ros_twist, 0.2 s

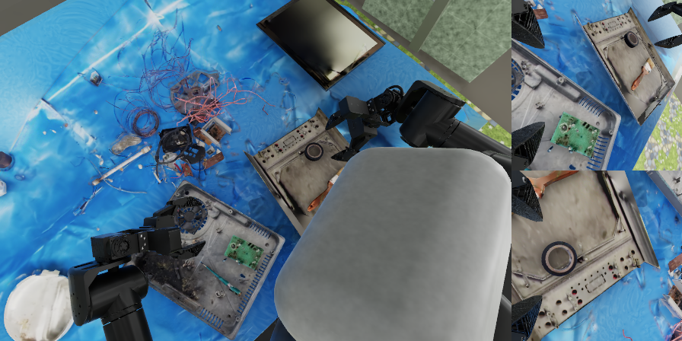R 297 -343 85, 28 41 -87, 82 -57 0, 92. L 336 98 144, -19 -66 -73, -80 53 -27, 92. Camera 161 67 931, 24 -20 -95, -64 -77 0

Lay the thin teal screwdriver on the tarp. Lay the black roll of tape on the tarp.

right_twist: {linear: {x: 0.000, y: 0.000, z: 0.000}, angular: {x: 0.00, y: 0.00, z: 0.00}}
right_gripper: {position: 0.092}
left_twist: {linear: {x: -0.210, y: 0.062, z: -0.128}, angular: {x: 0.59, y: -0.02, z: -1.36}}
left_gripper: {position: 0.092}
